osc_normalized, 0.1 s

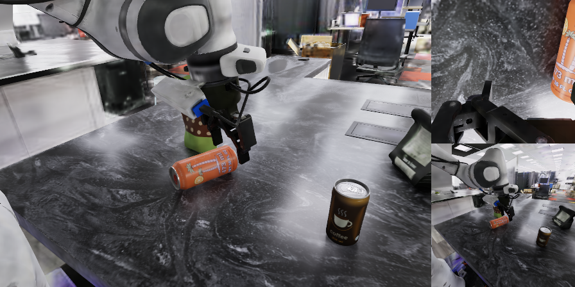R 414 -49 104, 16 -4 -99, 27 96 0, 87. Camera 18 -372 390, 66 60 -46, 66 -75 -4

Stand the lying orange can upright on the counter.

[-0.017, 0.113, -0.016, -0.007, -0.022, 0.000, -1.00]
